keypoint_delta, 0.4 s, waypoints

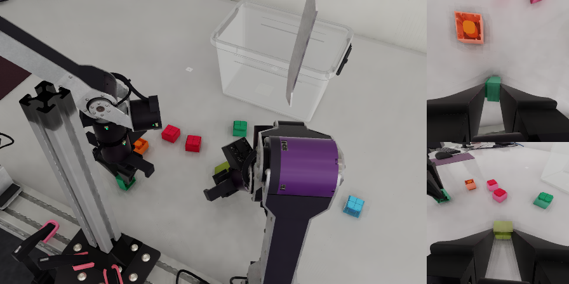R 23 715 515, -39 70 59, 83 -1 55, 31. L -190 713 503, 1 100 0, 85 -1 -52, 20. Camera 735, 0 76 64, 100 0 0

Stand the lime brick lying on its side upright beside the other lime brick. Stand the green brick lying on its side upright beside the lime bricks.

R503486497526502515475503480 L497481499488500512524501493
